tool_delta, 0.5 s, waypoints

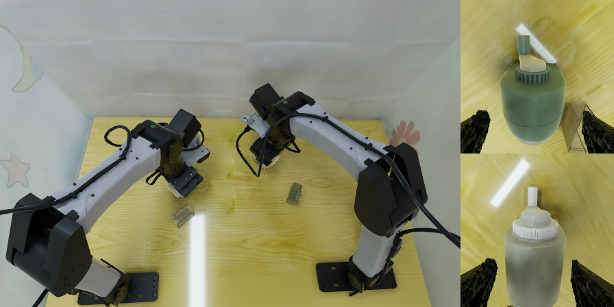R 111 739 337, -7 100 6, 72 1 69, 67. L -134 724 250, 2 100 3, 74 0 -68, 82. Camera 807, 0 91 41, 100 0 0

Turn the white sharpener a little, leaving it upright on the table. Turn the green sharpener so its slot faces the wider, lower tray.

R510499520499504503501 L502498531500495498499
